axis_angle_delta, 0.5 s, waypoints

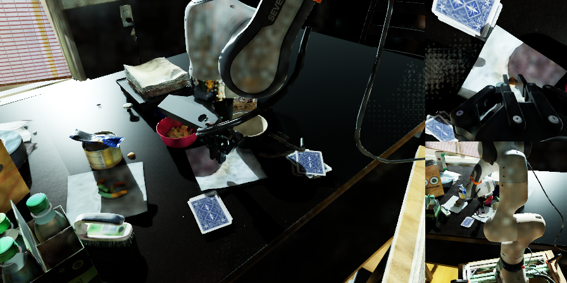R 506 88 43, -1 -1 -100, 99 -11 -1, 21. Camera 204 509 480, 48 -64 -61, -81 -58 -3

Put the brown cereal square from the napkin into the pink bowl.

position: 1.9 -0.3 8.4; rotation: -0.01 0.00 1.00 3.4; gripper: 0.0
